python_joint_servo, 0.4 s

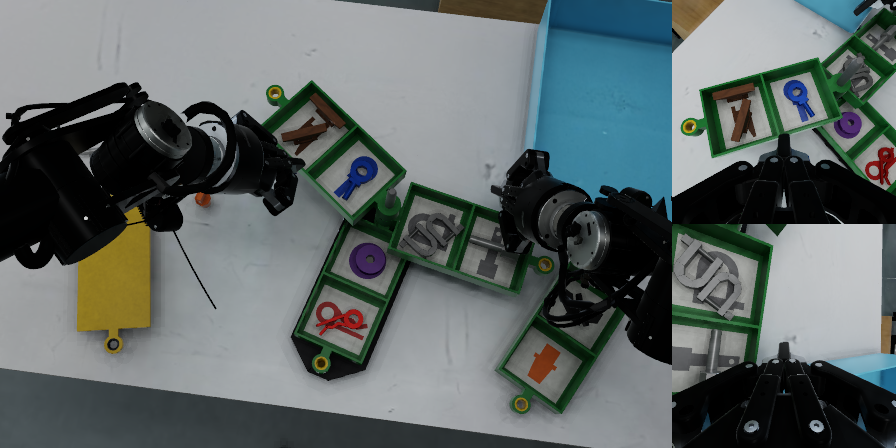R joints 86 -29 -30 73 54 -14 -14, 482 -180 98, 43 25 -86, 90 -6 43, 0. L joints -96 23 24 -71 -101 27 14, 464 82 163, 29 -45 -84, -83 -55 1, 0. Camera 174 -2 1019, 25 3 -97, 11 -99 0
right.servo_j([1.498, -0.508, -0.524, 1.277, 0.934, -0.244, -0.241])
right.gripper.move(0.000)
left.servo_j([-1.667, 0.407, 0.413, -1.247, -1.755, 0.473, 0.249])
left.gripper.move(0.000)

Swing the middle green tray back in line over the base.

right.servo_j([1.425, -0.457, -0.529, 1.201, 0.924, -0.207, -0.217])
left.servo_j([-1.589, 0.169, 0.472, -0.754, -1.629, 0.470, 0.583])
